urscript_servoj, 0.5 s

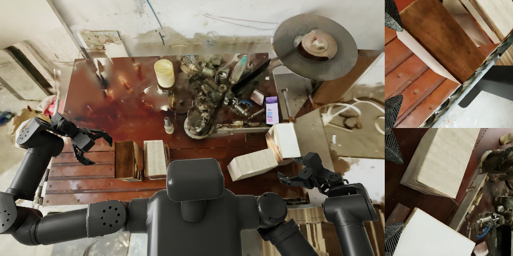R joints 94 -27 -85 -147 -50 27 47, 188 -406 180, 49 36 -80, 59 -80 1, 88. L joints -95 98 -94 -109 25 -28 -100, 255 384 203, -28 -32 -91, -75 66 0, 95. Camera -10 -4 1156, 38 0 -93, -4 -100 -1
servoj([1.6371, -0.4797, -1.4816, -2.5692, -0.8796, 0.4695, 0.8276]) # right
rq_move(17) # right
servoj([-1.6580, 1.7130, -1.6361, -1.9080, 0.4398, -0.4956, -1.7459]) # left
rq_move(0) # left

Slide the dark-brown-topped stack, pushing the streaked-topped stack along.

servoj([1.6697, -0.5664, -1.5708, -2.5604, -0.8473, 0.4374, 0.9515]) # right
rq_move(16) # right
servoj([-1.5872, 1.7348, -1.6965, -1.8105, 0.5414, -0.4644, -1.6586]) # left
